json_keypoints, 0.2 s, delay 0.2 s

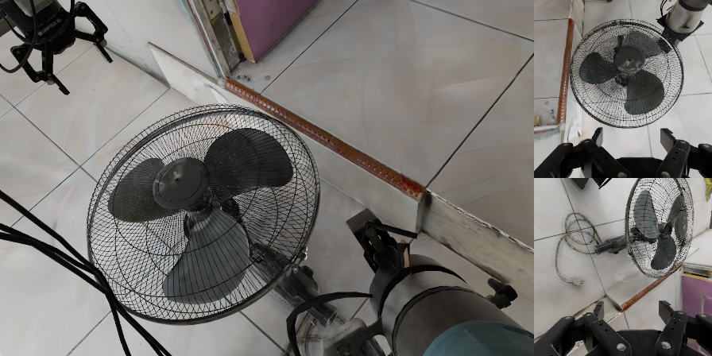R 197 -1 369, 57 18 -80, 63 52 57, 83. L 514 502 380, -19 -23 -96, -77 64 0, 87. Camera -1 4 873, 51 25 -82, 13 -97 -21
{"right": {"points": [128.5, -22.3, 464.6, 164.4, -27.5, 339.1, 230.0, 26.4, 398.2]}, "left": {"points": [536.8, 529.3, 494.9, 473.1, 536.5, 380.2, 555.3, 467.5, 380.4]}}

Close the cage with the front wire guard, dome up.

{"done": true}
